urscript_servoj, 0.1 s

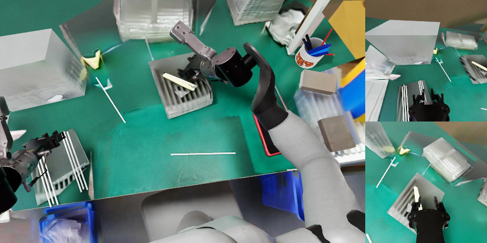R joints 22 28 -20 -101 18 68 17, 532 -170 116, 59 29 -75, 49 -87 5, 45. L joints -8 66 11 -125 -111 51 54, 429 273 181, 60 -11 -79, -13 -99 3, 22. Camera 142 -52 860, 28 -5 -96, -34 -94 -5
servoj([0.3900, 0.4816, -0.3516, -1.7549, 0.3172, 1.1888, 0.2971]) # right
rq_move(94) # right
servoj([-0.1336, 1.1536, 0.1964, -2.1851, -1.9360, 0.8935, 0.9387]) # left
rq_move(176) # left

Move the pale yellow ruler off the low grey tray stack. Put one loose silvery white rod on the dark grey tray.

servoj([0.5130, 0.6059, -0.5205, -1.7217, 0.6260, 1.1895, 0.0962]) # right
rq_move(98) # right
servoj([-0.2400, 1.0740, 0.2941, -2.1576, -1.9774, 0.9072, 1.0541]) # left
rq_move(180) # left
